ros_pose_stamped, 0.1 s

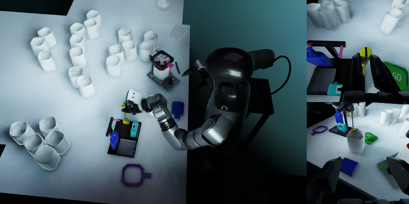R 175 -167 138, 70 61 -37, 65 -76 -1, 79. L 392 75 137, 85 18 -49, 21 -98 2, 16. Camera 58 608 1090, 20 -53 -83, -94 -35 0
right_pose: {position: {x: 0.1754, y: -0.1665, z: 0.1383}, orientation: {x: -0.777, y: -0.286, z: -0.525, w: 0.197}}
right_gripper: {position: 0.0790}
left_pose: {position: {x: 0.3920, y: 0.0753, z: 0.1366}, orientation: {x: -0.857, y: -0.098, z: -0.504, w: 0.045}}
left_gripper: {position: 0.0159}

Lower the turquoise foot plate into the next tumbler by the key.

right_pose: {position: {x: 0.1758, y: -0.1678, z: 0.1374}, orientation: {x: -0.779, y: -0.285, z: -0.524, w: 0.194}}
right_gripper: {position: 0.0798}
left_pose: {position: {x: 0.3910, y: 0.0722, z: 0.1366}, orientation: {x: -0.856, y: -0.088, z: -0.508, w: 0.048}}
left_gripper: {position: 0.0008}
